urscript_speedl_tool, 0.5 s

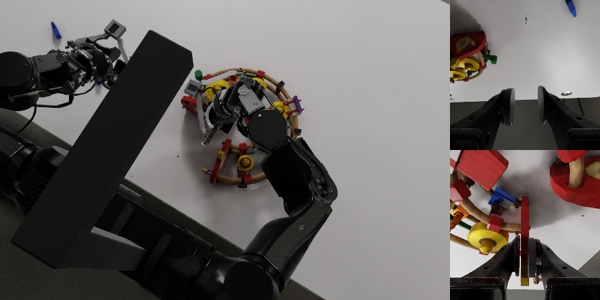R -31 1109 325, -39 89 23, -49 1 -87, 10. L -201 991 395, 34 82 47, -81 0 59, 32. Camera 1193, 0 98 21, 100 0 0

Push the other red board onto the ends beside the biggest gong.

speedl(in_tool([-0.003, 0.003, 0.002, 0.00, 0.00, 0.04]), a=5) # right
rq_move(255) # right
speedl(in_tool([0.000, 0.000, 0.000, 0.00, 0.00, 0.00]), a=5) # left
rq_move(158) # left
